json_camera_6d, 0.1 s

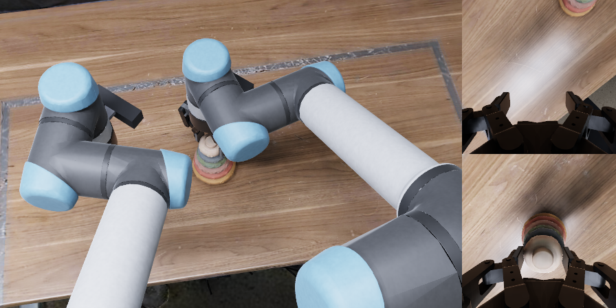R -39 -24 1156, 0 43 90, 83 51 -24, 49. L -224 33 1040, 0 44 90, 83 50 -24, 73. Camera 1146, 0 -43 -90
{"right": {"position": [-0.039, -0.024, 1.156], "rotation": [0.565, -0.744, 0.357, 0.825, 0.510, -0.243], "gripper": 0.049}, "left": {"position": [-0.224, 0.033, 1.040], "rotation": [0.559, -0.747, 0.361, 0.829, 0.503, -0.244], "gripper": 0.073}}

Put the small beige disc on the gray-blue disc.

{"right": {"position": [-0.038, -0.022, 1.159], "rotation": [0.566, -0.742, 0.360, 0.825, 0.509, -0.247], "gripper": 0.009}, "left": {"position": [-0.224, 0.033, 1.040], "rotation": [0.559, -0.747, 0.361, 0.829, 0.503, -0.243], "gripper": 0.073}}
